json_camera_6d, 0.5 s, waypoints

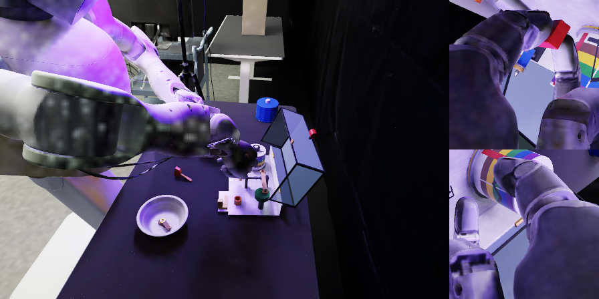R 43 33 827, -12 19 97, -67 -74 6, 24, tips -48 -75 194, -44 -110 198, -27 -77 97, -7 -80 92, 12 -87 82. L -8 4 947, 20 98 -3, 95 -19 23, 6, tips -42 84 185, -41 103 190, -27 81 97, -7 82 90, 12 88 79. Camera 653, 0 -78 -63
{"right": {"position": [0.043, 0.033, 0.827], "rotation": [-0.733, 0.644, -0.219, -0.669, -0.741, 0.061], "gripper": 0.024, "thumb": [-0.048, -0.075, 0.194], "index": [-0.044, -0.110, 0.198], "middle": [-0.027, -0.077, 0.097], "ring": [-0.007, -0.080, 0.092], "little": [0.012, -0.087, 0.082]}, "left": {"position": [-0.008, 0.004, 0.947], "rotation": [-0.222, 0.075, 0.972, 0.954, -0.188, 0.233], "gripper": 0.006, "thumb": [-0.042, 0.084, 0.185], "index": [-0.041, 0.103, 0.190], "middle": [-0.027, 0.081, 0.097], "ring": [-0.007, 0.082, 0.090], "little": [0.012, 0.088, 0.079]}}

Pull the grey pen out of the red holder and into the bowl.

{"right": {"position": [-0.006, 0.030, 0.869], "rotation": [-0.976, 0.209, -0.052, -0.199, -0.967, -0.159], "gripper": 0.026, "thumb": [-0.048, -0.075, 0.194], "index": [-0.044, -0.109, 0.198], "middle": [-0.027, -0.077, 0.097], "ring": [-0.007, -0.080, 0.092], "little": [0.012, -0.087, 0.082]}, "left": {"position": [-0.009, 0.005, 0.947], "rotation": [-0.223, 0.075, 0.972, 0.954, -0.188, 0.233], "gripper": 0.000, "thumb": [-0.042, 0.084, 0.185], "index": [-0.041, 0.104, 0.190], "middle": [-0.027, 0.081, 0.097], "ring": [-0.007, 0.082, 0.090], "little": [0.012, 0.088, 0.079]}}
